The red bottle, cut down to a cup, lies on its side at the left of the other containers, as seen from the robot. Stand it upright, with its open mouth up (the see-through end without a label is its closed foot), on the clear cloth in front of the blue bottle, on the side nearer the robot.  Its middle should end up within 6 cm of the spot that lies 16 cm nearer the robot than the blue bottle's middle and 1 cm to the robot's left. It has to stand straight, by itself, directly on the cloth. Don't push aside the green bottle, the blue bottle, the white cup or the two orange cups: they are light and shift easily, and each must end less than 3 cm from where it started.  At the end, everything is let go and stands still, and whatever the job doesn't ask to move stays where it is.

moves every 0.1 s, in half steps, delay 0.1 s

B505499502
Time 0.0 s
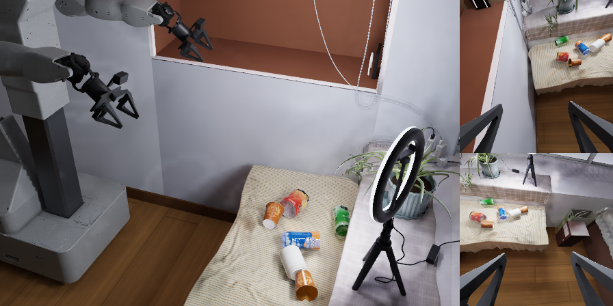C535 R428694569571559461463485408089e292667636 L481702707573565479461516409089e340667757 E500555

L498502496 B510498501
L498504496 B514497500
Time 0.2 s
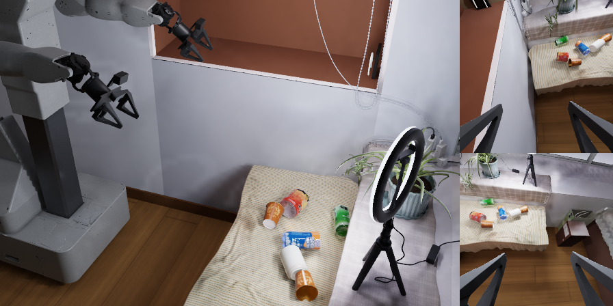C535 R429694569571559461463485408089e292667636 L482702707573565479461516409089e341667757 E500555

L497502497 B518496500
B519495500
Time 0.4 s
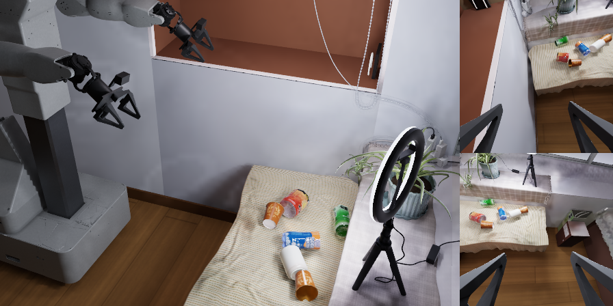C535 R430694568571559461463485408089e293667635 L483702706573565479461516409089e342667756 E500555

B519494500
B519494500
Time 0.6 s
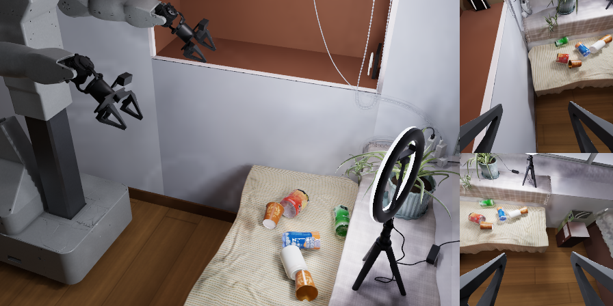C535 R432694567571559461463485408089e295667634 L485702705573565479461516409089e344667755 E500555

B519494500
B519495500
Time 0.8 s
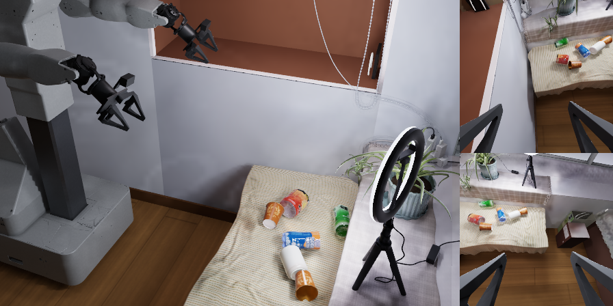C535 R434694565571559461463485408089e297667633 L487702703573565479461516409089e346667754 E500555

B519495500
B519495500
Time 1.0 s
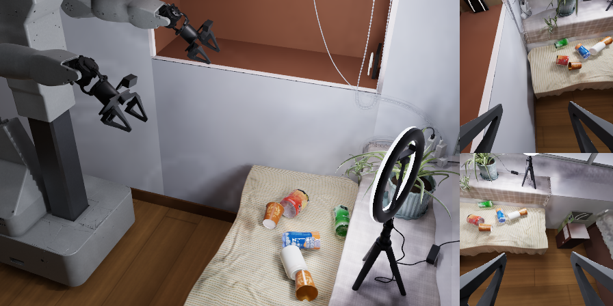C535 R436694564571559461463485408089e299667631 L489702702573565479461516409089e348667752 E500555

B519494500
B519494500
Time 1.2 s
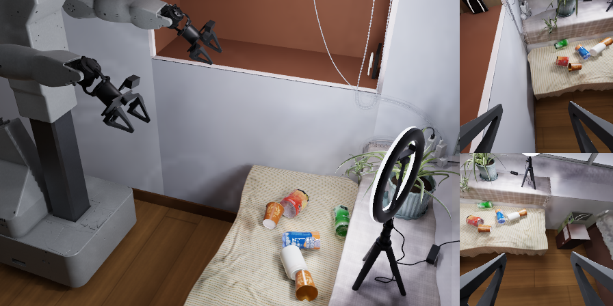C535 R438694563571559461463485408089e301667630 L491702700573565479461516409089e350667751 E500555

B519494500
B519495500
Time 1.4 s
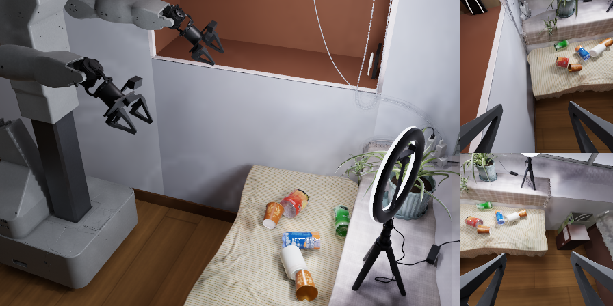C535 R440694561571559461463485408089e303667628 L493702699573565479461516409089e352667750 E500555

B519495500
B519495500
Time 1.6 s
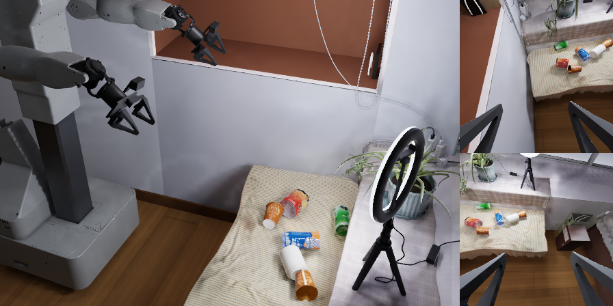C535 R442694560571559461463485408089e305667627 L495702698573565479461516409089e354667748 E500555

B519494500
B519494500
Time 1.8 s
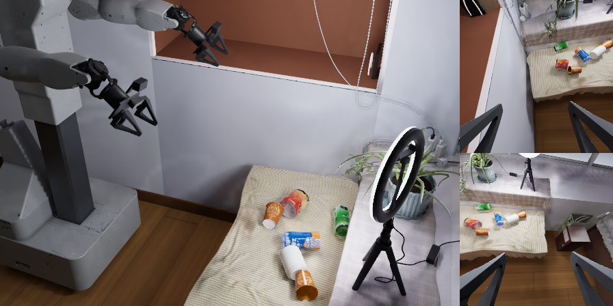C535 R444694558571559461463485408089e307667626 L497702696573565479461516409089e356667747 E500555

B519494500
B519494500
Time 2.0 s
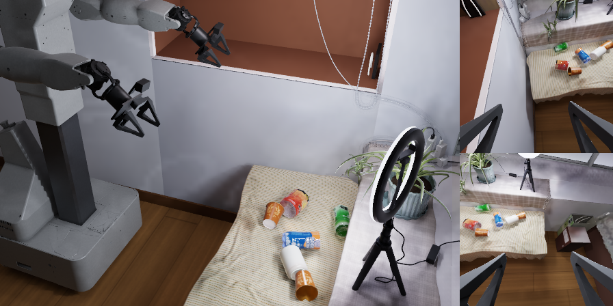C535 R446694557571559461463485408089e309667624 L499702695573565479461516409089e358667745 E500555

B519495500
B519495500
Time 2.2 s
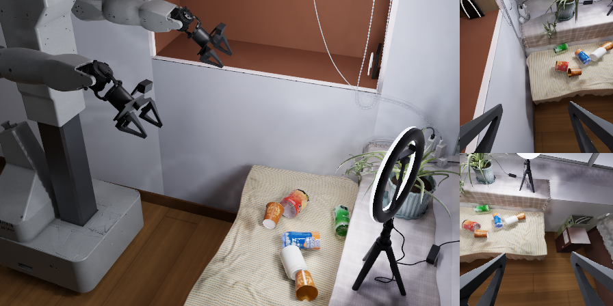C535 R448694556571559461463485408089e311667623 L501702693573565479461516409089e360667744 E500555

B519495500
B519494500
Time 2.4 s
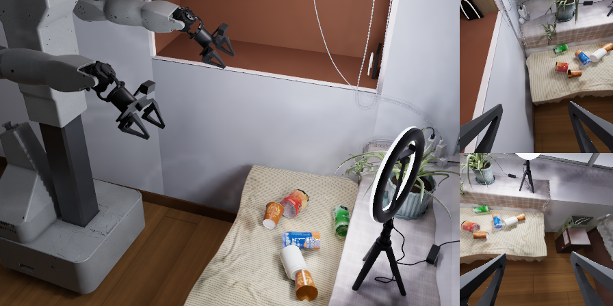C535 R450694554571559461463485408089e313667621 L503702692573565479461516409089e362667743 E500555

B519494500
B519494500
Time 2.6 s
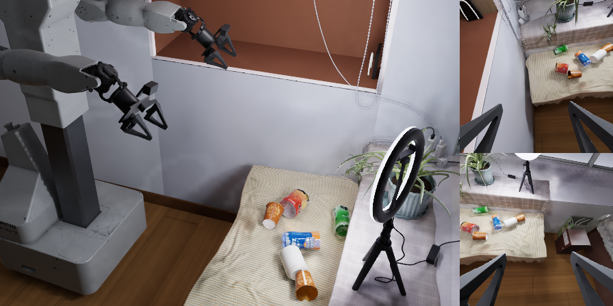C535 R452694553571559461463485408089e315667620 L505702691573565479461516409089e364667741 E500555

B519494500
B519495500
